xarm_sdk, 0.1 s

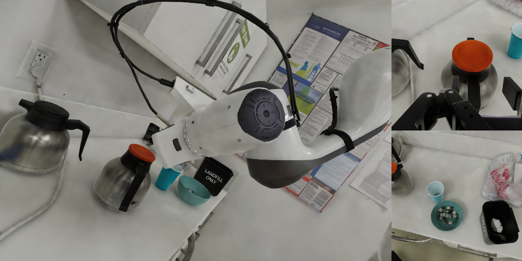R 482 324 264, 79 -29 -54, -35 -94 0, 57. Camera 62 665 425, 70 -70 -14, -54 -65 53
arm.set_servo_cartesian([482.3, 323.6, 263.5, -179.6, -57.1, -20.7])
arm.set_gripper_position(549)

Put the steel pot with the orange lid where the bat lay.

arm.set_servo_cartesian([483.5, 318.3, 262.6, -180.2, -57.0, -20.4])
arm.set_gripper_position(542)
